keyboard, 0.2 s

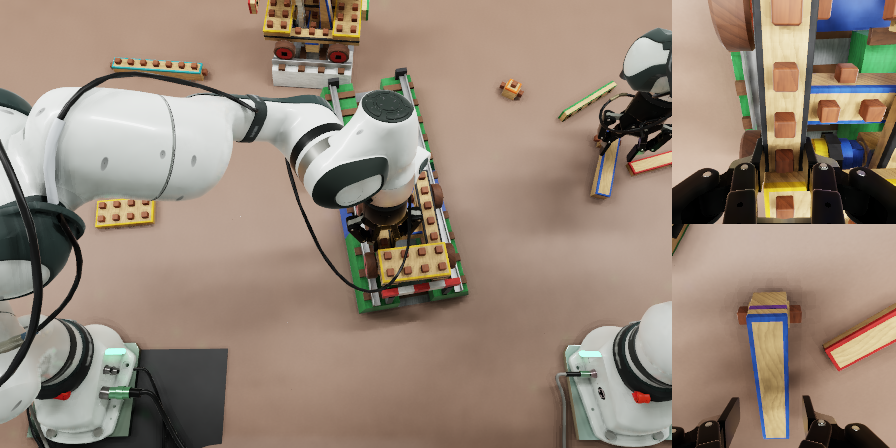R 607 965 525, -8 96 -27, 96 -1 -29, 56. L 84 895 297, 6 97 -22, 99 -3 13, 32. Camera 1035, -1 94 35, 100 1 0

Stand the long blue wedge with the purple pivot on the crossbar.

L> r1 x31
